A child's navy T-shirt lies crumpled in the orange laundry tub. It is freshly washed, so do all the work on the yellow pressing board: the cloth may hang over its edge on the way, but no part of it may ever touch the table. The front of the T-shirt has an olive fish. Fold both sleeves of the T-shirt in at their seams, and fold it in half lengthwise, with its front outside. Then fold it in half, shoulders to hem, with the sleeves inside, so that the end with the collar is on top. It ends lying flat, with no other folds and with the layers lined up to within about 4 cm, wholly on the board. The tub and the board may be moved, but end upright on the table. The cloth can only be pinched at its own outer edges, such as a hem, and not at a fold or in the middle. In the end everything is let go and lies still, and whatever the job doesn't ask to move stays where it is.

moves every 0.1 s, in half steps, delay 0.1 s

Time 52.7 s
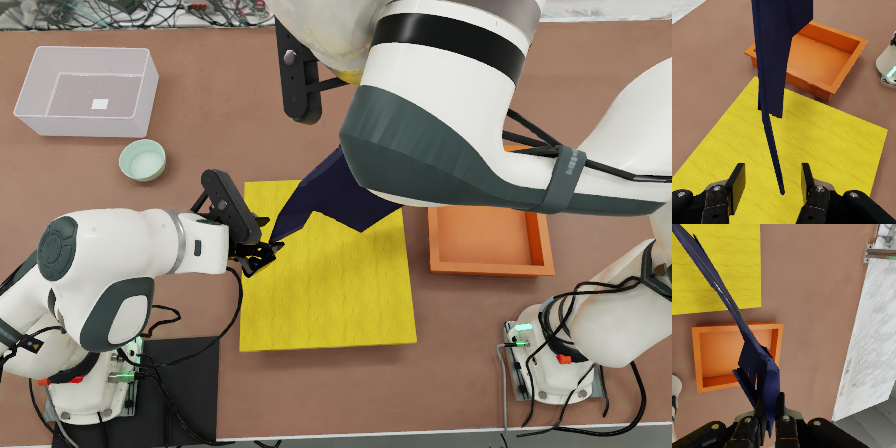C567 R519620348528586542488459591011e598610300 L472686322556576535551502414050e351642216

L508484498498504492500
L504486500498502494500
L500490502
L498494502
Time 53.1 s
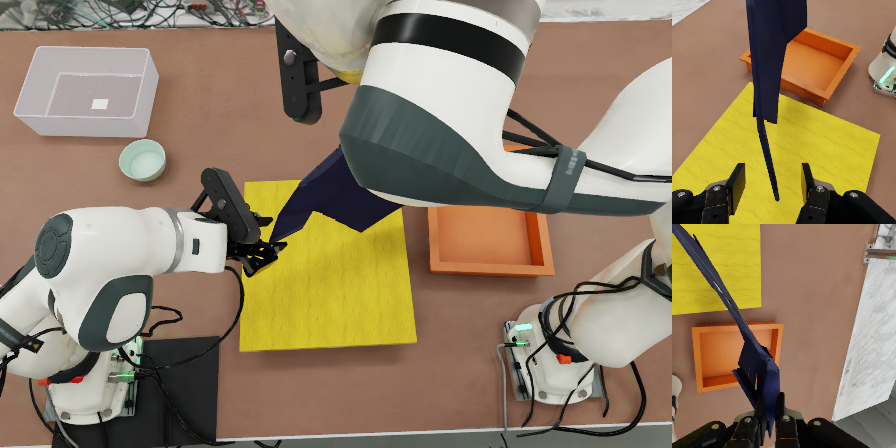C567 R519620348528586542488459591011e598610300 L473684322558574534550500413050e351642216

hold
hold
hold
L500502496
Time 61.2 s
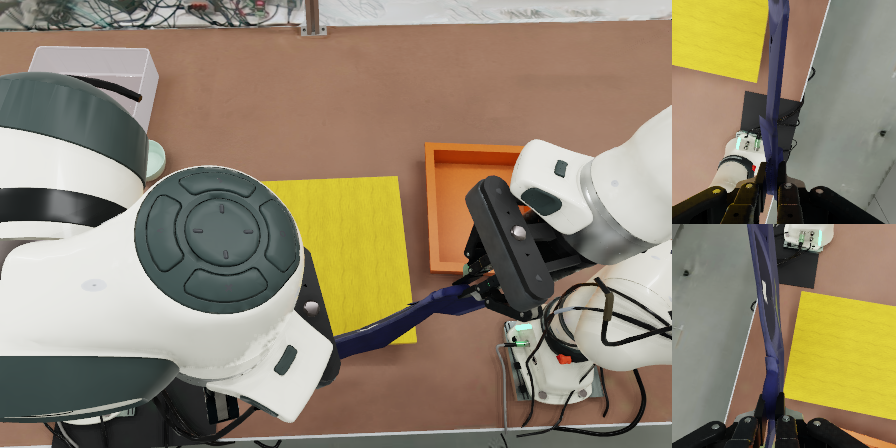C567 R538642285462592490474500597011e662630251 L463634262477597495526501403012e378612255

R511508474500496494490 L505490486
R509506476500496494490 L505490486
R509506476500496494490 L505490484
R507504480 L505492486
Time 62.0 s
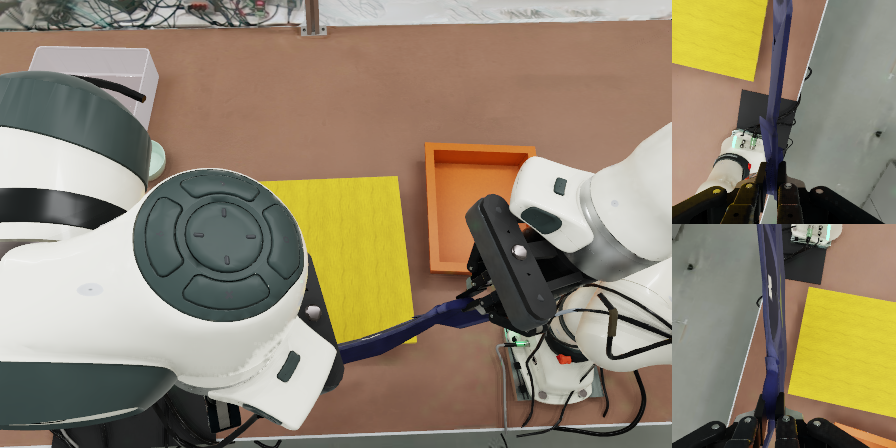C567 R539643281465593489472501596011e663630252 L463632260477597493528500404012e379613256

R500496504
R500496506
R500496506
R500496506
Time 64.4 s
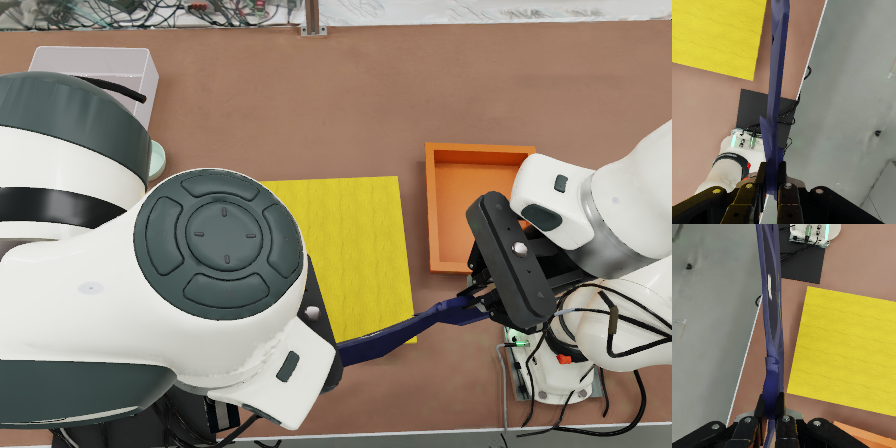C567 R539643282465593489472501596011e663630252 L463633260476597493528500404012e379613256

hold
hold
hold
hold
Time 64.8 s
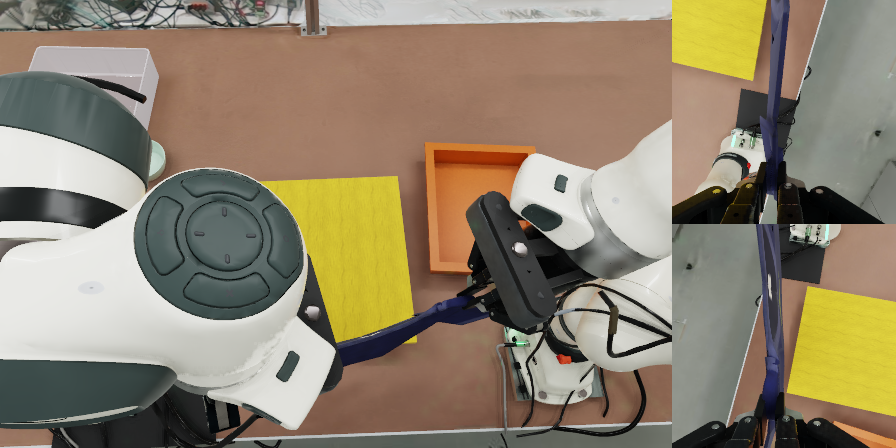C567 R539643282465593489472501596011e663630252 L463633260476597493528500404012e379613256

hold
hold
hold
hold
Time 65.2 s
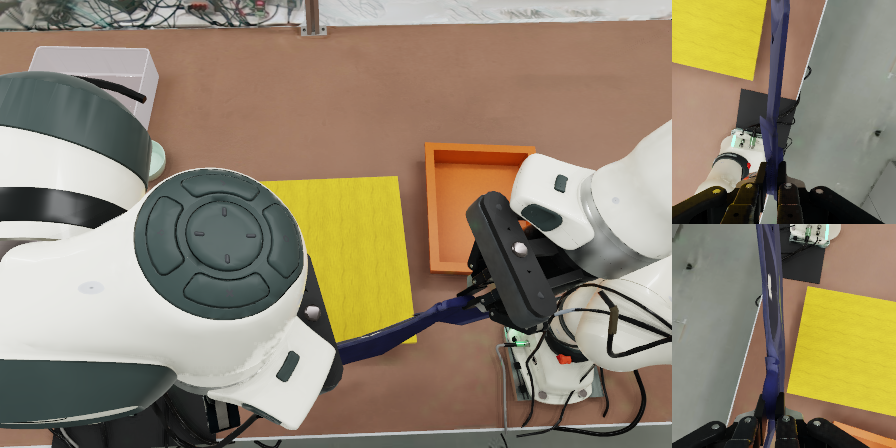C567 R539643282465593489472501596011e663630252 L463633260476597493528500404012e379613256

hold
hold
hold
hold
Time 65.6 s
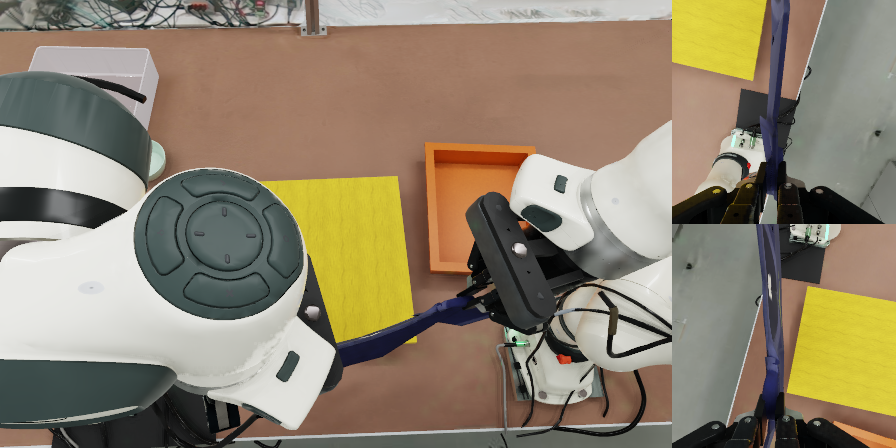C567 R539643282465593489472501596011e663630252 L463633260476597493528500404012e379613256

hold
hold
hold
hold
hold
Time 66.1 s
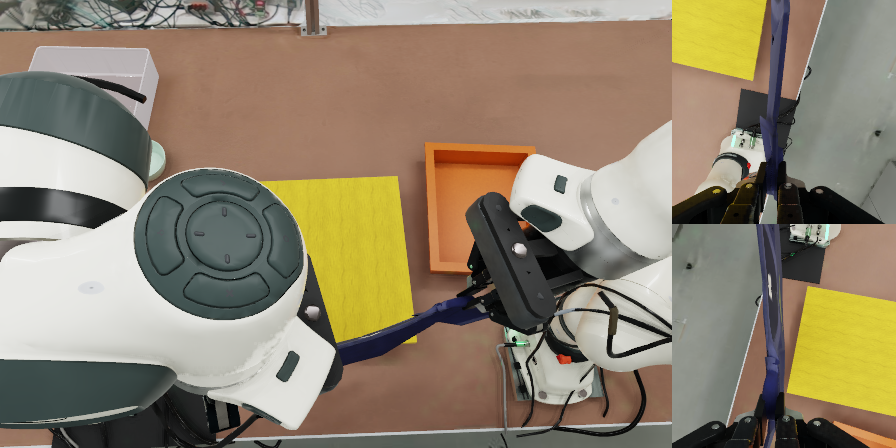C567 R539643282465593489472501596011e663630252 L463633260476597493528500404012e379613256

hold
hold
hold
hold
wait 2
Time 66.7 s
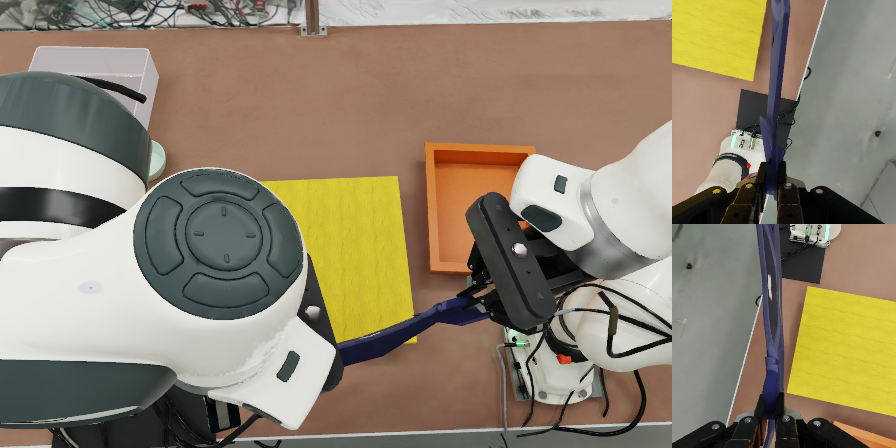C567 R539643282465593489472500596011e663630251 L463633260477597493528500404012e377613255

hold
R492514496500504496490 L490526508502504496490
R484528491502510492490 L479554515502510492490
R478542487502514488490 L469578521504514488490
R478538491500514490490 L469570515506510490490
R476542499500516490490 L465576519506510490490
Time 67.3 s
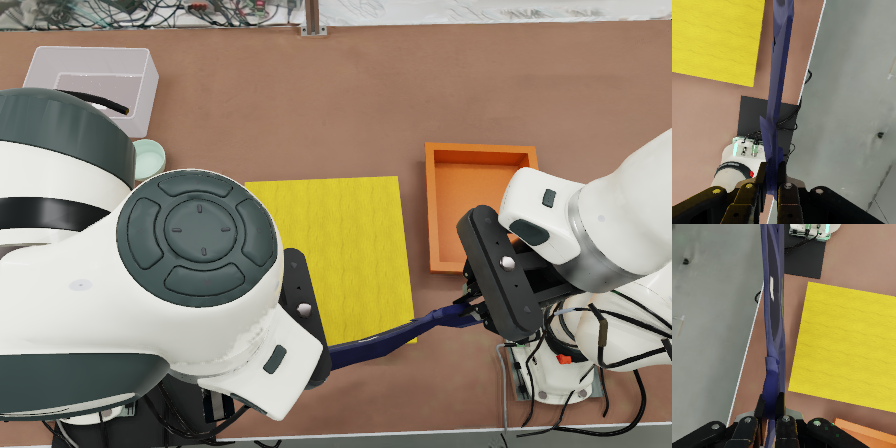C567 R538646280468594491474500597011e662629251 L462638262480598493523498403012e372613251

R474542505500518490490 L465582523506510488490
R472544507500518488490 L467588527505512486490
R473544531500516490490 L468584545502510488490
R474540553500514492490 L470574561502508490490
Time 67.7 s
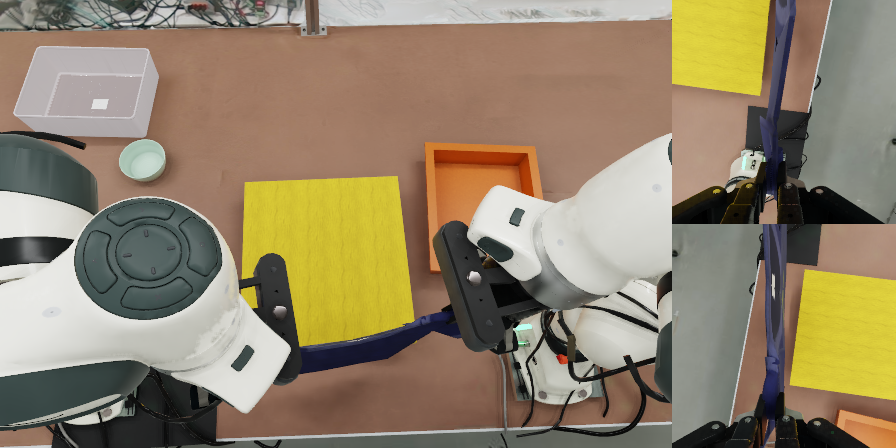C567 R536651279474596494479500598011e658628249 L458648267485599497518500402012e363617242

R478532563500512496490 L476560563502506494490
R481528577498510498490 L483548571
R487524588500506500490 L487538578
R490522598 L489532588
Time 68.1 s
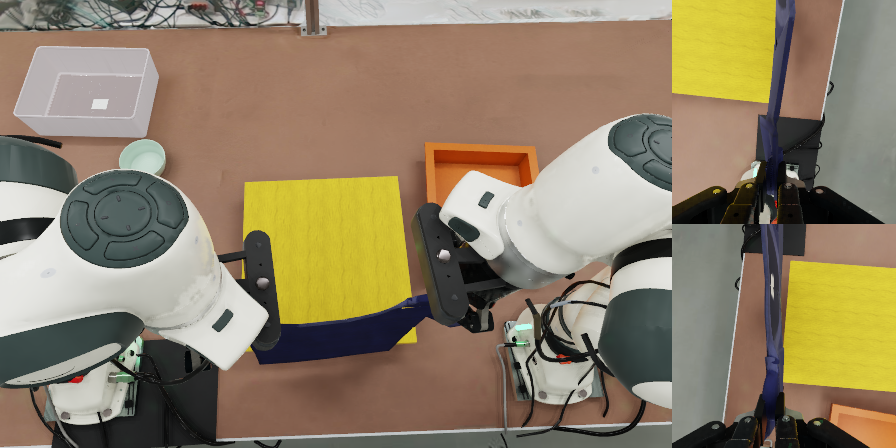C567 R533656289477597496485500599011e653625250 L455656278491600497515499401012e358620238

R493518576 L489524568
R493526574 L493530570
R493534576 L495536574502502506490e509486522
R495542586 L497544584502502506490e513482529
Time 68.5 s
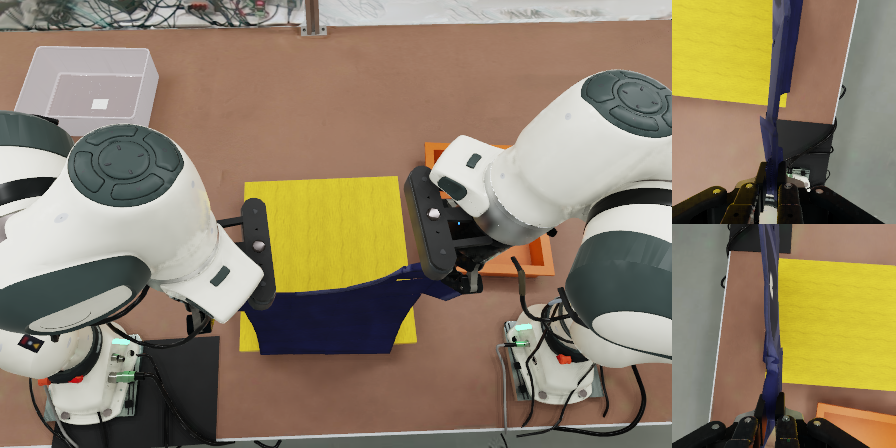C567 R532658299477597496485500599011e651623252 L453658288492600498516499401012e358619238

R494554590 L497556586500502506490
R497564588 L499566584500504506490
R497570584 L501572582500504508490
R498556560 L500558558500504508490
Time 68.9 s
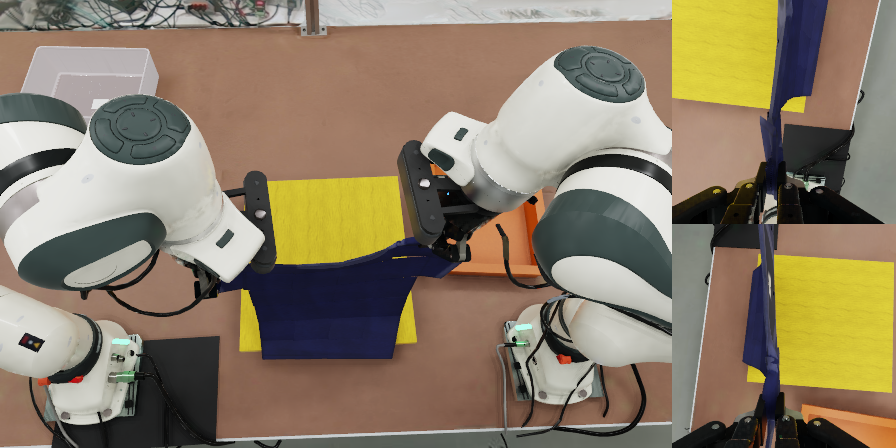C567 R531664311477597496485500599011e648620254 L453665300493600499516500401012e359618240

R498556558 L500558556500504508490
R500558562 L500560558500504508490
R499566570 L501568566502504508490
R502556558 L500558552500504508490
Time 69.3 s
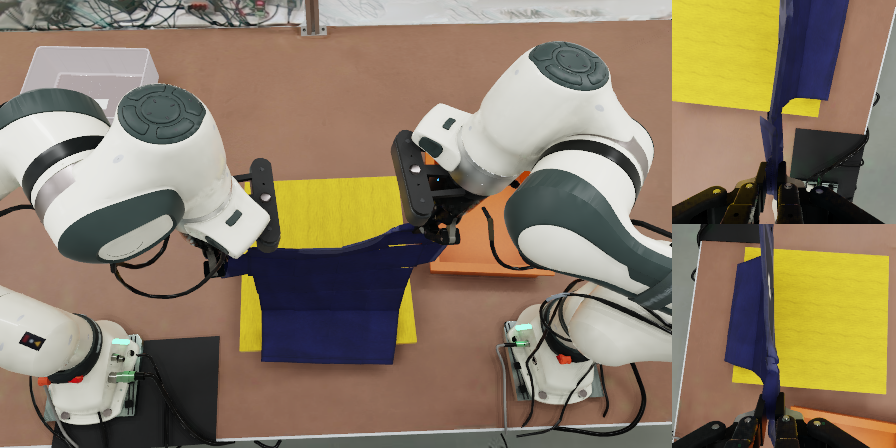C567 R531673321477597496485500599011e645618256 L452674310493600499516500401012e361617243

R502560560 L502564554500504508490
R502562562 L504566556500504508490
R501570570 L503574564500504508490
R502558556 L504562548500504508490
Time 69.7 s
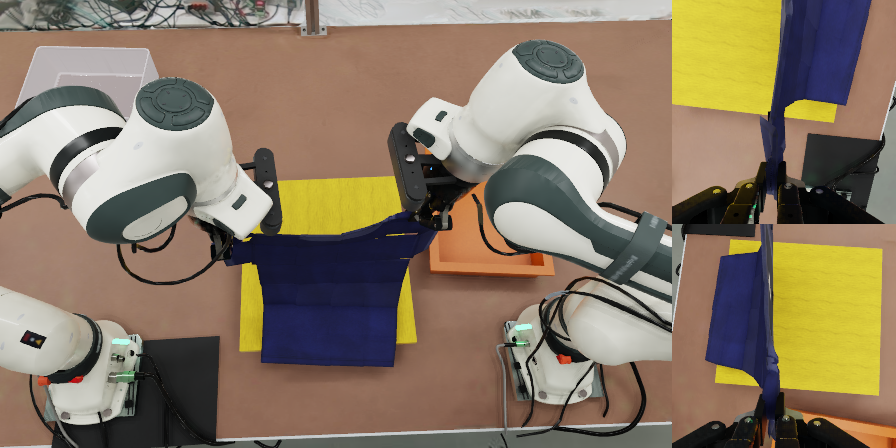C567 R531681330476597496485500599011e642616259 L452682319493600499516500401012e363615246

R502560558496502500490 L506566550498504510490
R502562560 L508570552496504508490
R501570570494500500490 L508576558494504508490
R500558556 L508564544494504508490
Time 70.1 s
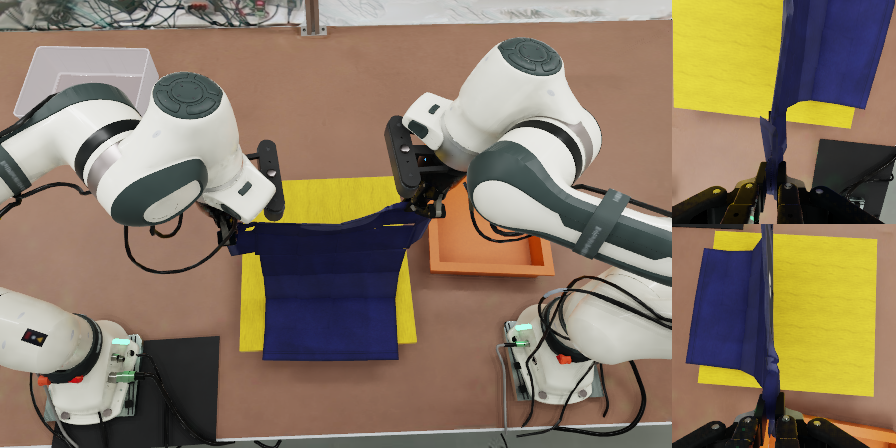C567 R531688337477597495485502599011e638613263 L452689326493600498517499401012e365613250

R500562558492500500490 L508566546490506508490
R500564560490500500490 L510568548488506508490
R499570568488500500490 L512574555486506505490
R500556556488500500490 L512564543488504506490
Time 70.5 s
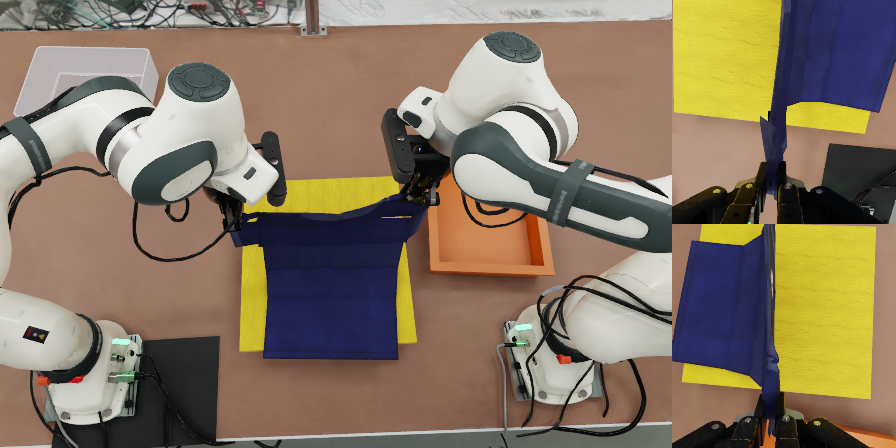C567 R531696345477597491485506599011e633610270 L451697334493600494517495402012e369611257

R496558558486502497490 L512568543484506505490
R490556562484502497490 L512570545482506503490
R487560570482502497490 L512576553480506503490
R488546556486500497490 L514558541484506503490
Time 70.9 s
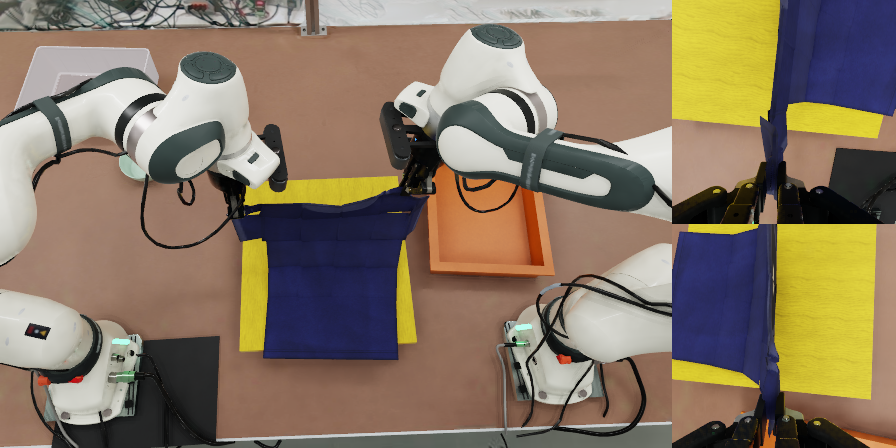C567 R532706354479596483485514598011e626607281 L450707343494599486518488402012e373608269

R484550557484502497490 L516560543482508501490
R482552557484502495490 L518560545480508499490
R482558561482502495490 L516566553476510497490
R486546549484502495490 L516554543480508497490
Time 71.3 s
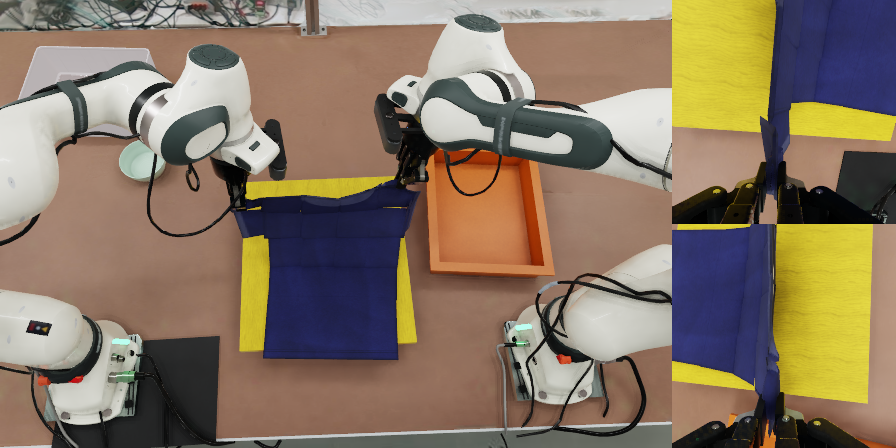C567 R531713362480595476486521597011e619606293 L449716350495598479517480403012e375607282

R486548551482502493490 L516560547478508497490
R484550551478502493490 L514564549476510497490
R482552555476502491490 L512570555474510495490
R486542545480502493490 L516556543478510495490
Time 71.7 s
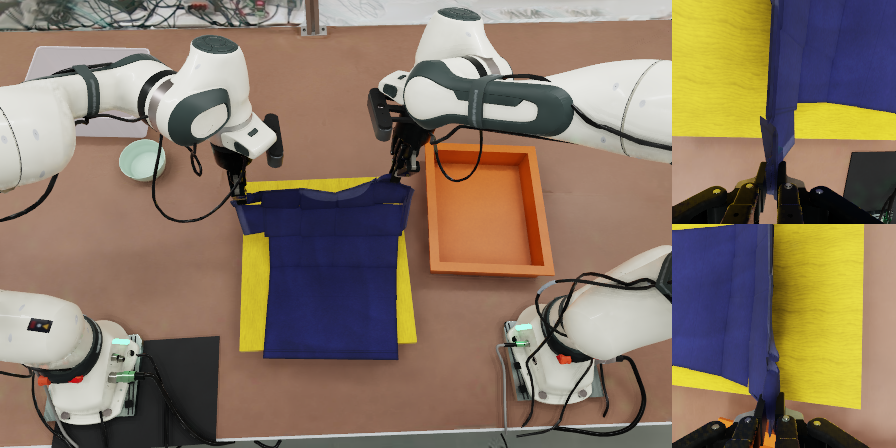C567 R529720369482593468489530595011e611608306 L447724358497595470515471405012e376609296

R482546547478502493490 L514560545476510495490
R478550547474504491490 L510564546474510493490
R474552551470504491490 L506570552470510493490
R478542541478504491490 L509554538474510495490
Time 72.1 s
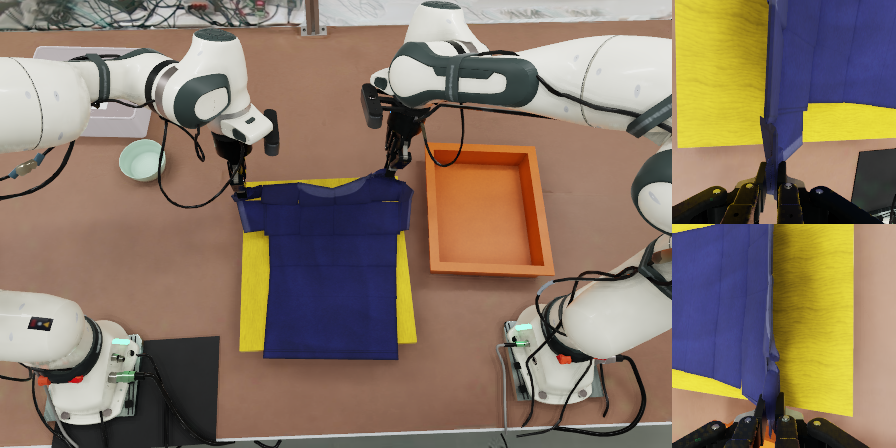C567 R528727375484590458491541591011e605612319 L445733365500592461512462408012e376613311

R472548547474504491490 L505556538470510495490
R470546545472504491490 L505552536466510497490
R470542543470504491490 L501550536466510497490
R472536539476506491490 L505540528472510497490
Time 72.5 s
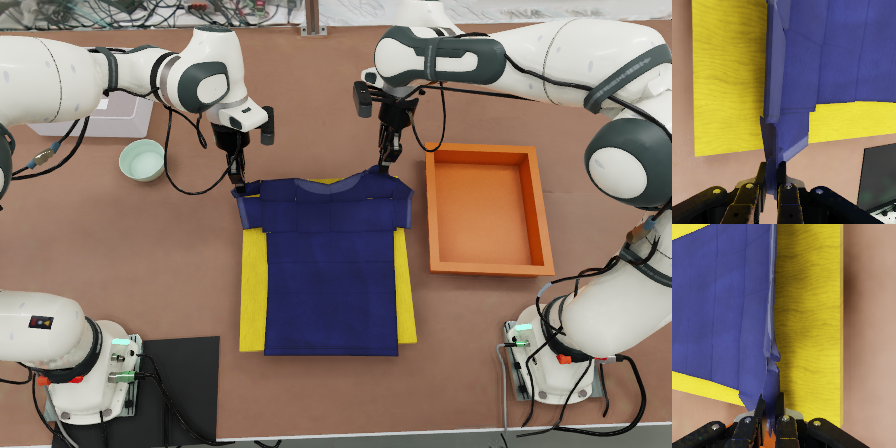C567 R525733381487584448492552585011e598620332 L442740372502587451510451414012e375619325

R475534535476506493490 L507536524474508497490
R475528529478504493490 L507528516476508497490
R477520525480504495490 L508522512476508499490
R477516523484504495490 L506518510478508499490
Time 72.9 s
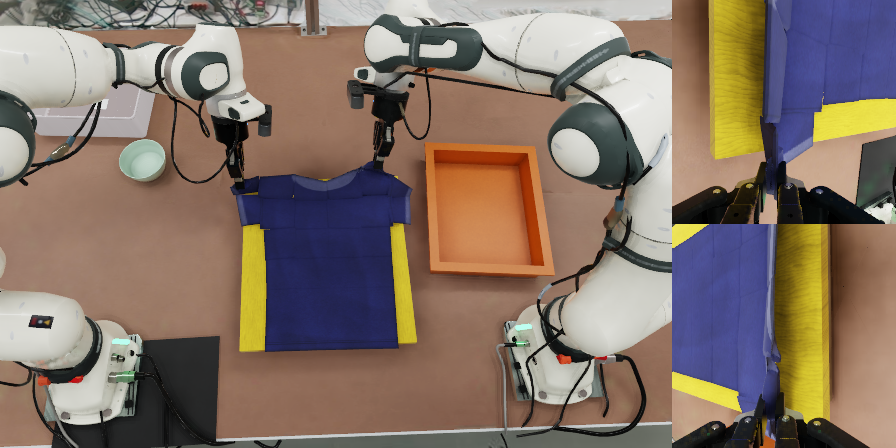C567 R523738386488579441494559580011e594628341 L441745376504582443508443418012e375626334

R479514519486504497490 L508516508482508499490
R479512513486504497490 L508516506484508499490
R482512511486504497490 L508514504484508501490
R482512511486506497490 L506514504484508501490
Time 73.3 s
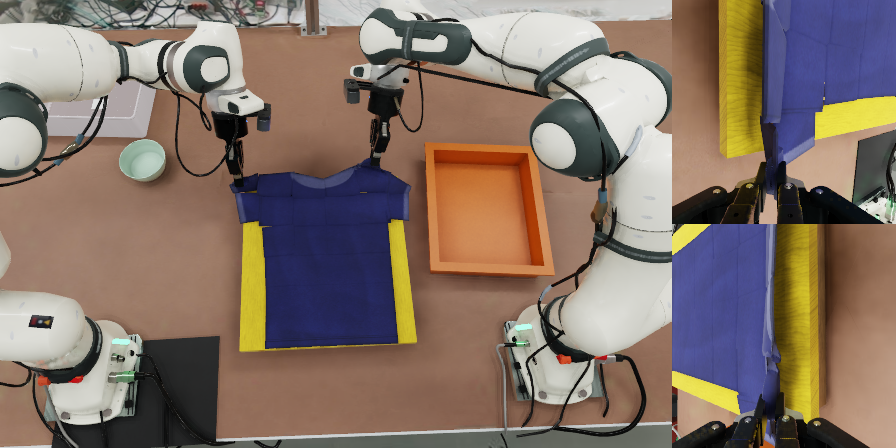C567 R522740389489576436494564577011e592634347 L440747378504579438508438422012e375630339

R480510509488506498490 L508514504484508499490
R482506505490506498490 L510512500486508499490
R482502499492506498490 L512510496490508500490
R484498495494504498490 L512508492492508502490
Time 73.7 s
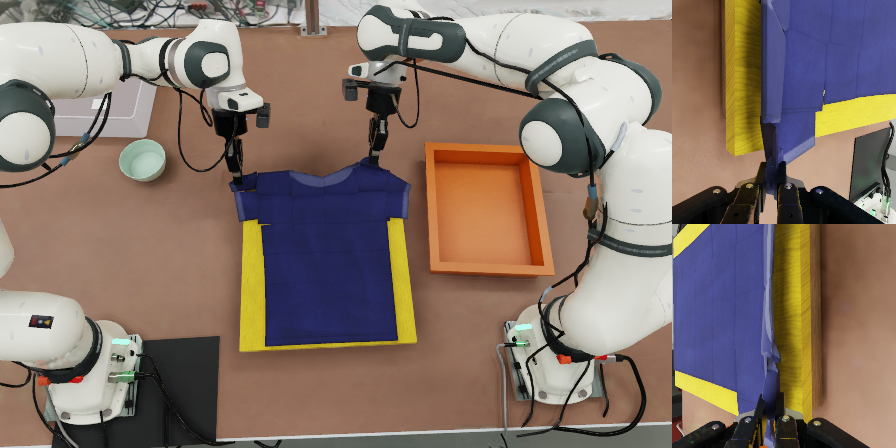C567 R521742391489574433495566575011e591638350 L439748380504576435507435425012e375634342

R486496493494504498490 L510506490492508502490
R486496493494504498490 L510504490494508502490
R486498493494504498490 L514504493494506500490
R486500493496504500490 L514504495
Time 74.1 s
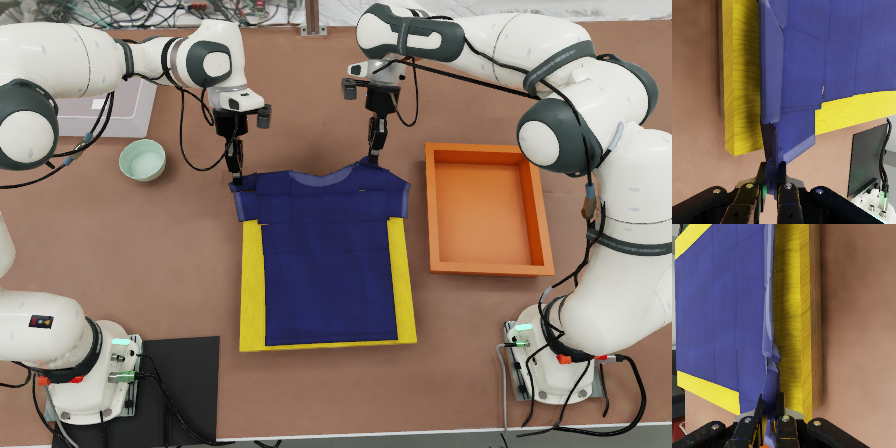C567 R521742391490573433496567574011e590640351 L440748379502575433505433426012e375635344

R488502494 L510504496
R492502496
R496500498
L496496500
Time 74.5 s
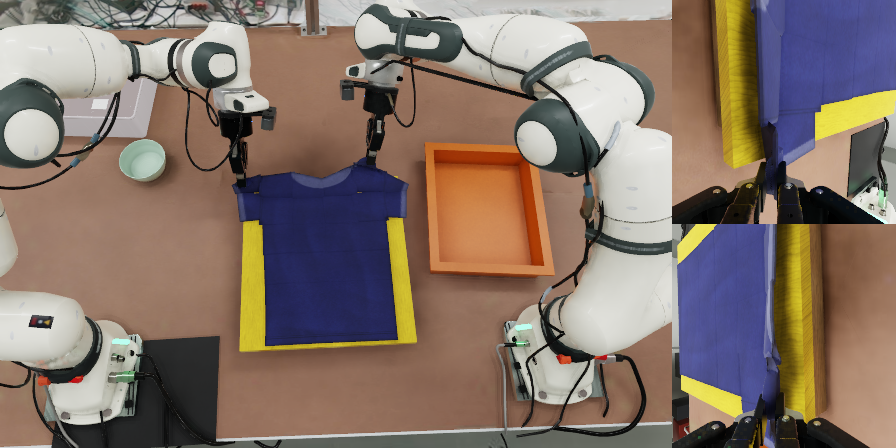C567 R519742390489572432497568573011e590640351 L441749379502573432504432427012e375637345

L496494500
L496496498
L496496498
L496496498
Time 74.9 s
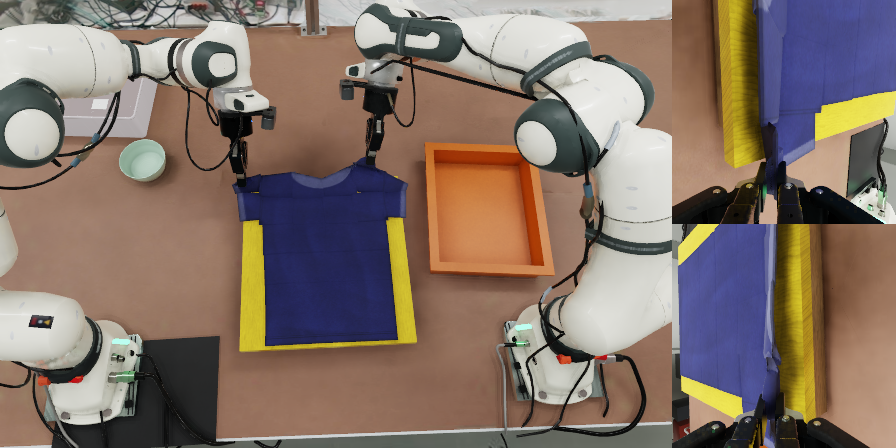C567 R519742390488572432497569573011e590640351 L441749379502573432505432427012e375638346

L496496498
L496498496
L496498496
L496498496
L496498496
L496498496
L496498496
L498500496
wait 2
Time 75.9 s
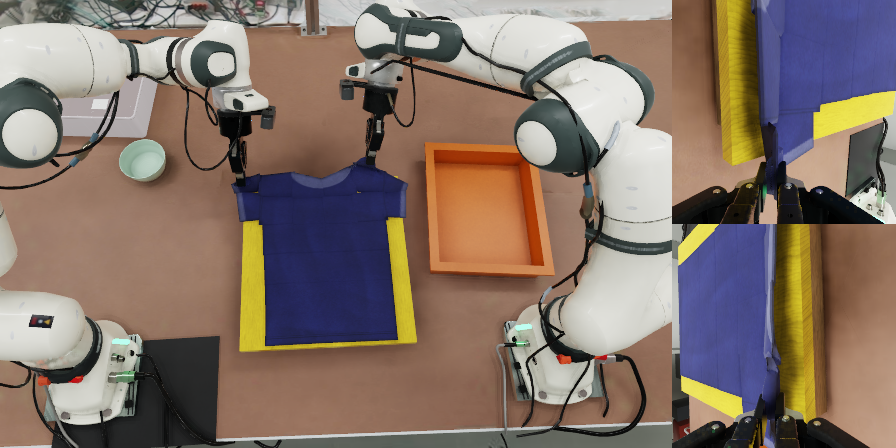C567 R519742390488572432497569573011e590640351 L441748379502573432505432427012e375637345

hold
hold
hold
hold
R502500500500500500526 L502502502502500500525
